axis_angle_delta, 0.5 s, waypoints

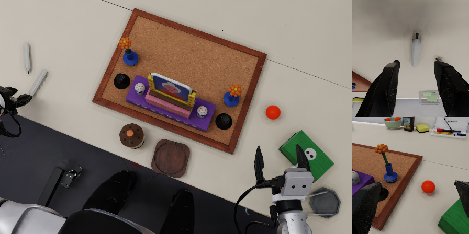R 309 -222 149, 89 40 -21, 41 -91 -1, 81. L 222 412 52, 51 -3 -86, 3 100 -1, 37. Camera 147 -46 849, 21 8 -97, 37 -93 0

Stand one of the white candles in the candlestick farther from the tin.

right position: 0.0 0.0 0.0; gripper: 8.2
left position: 1.9 0.0 -3.5; rotation: 0.25 0.96 -0.09 1.4; gripper: 3.1
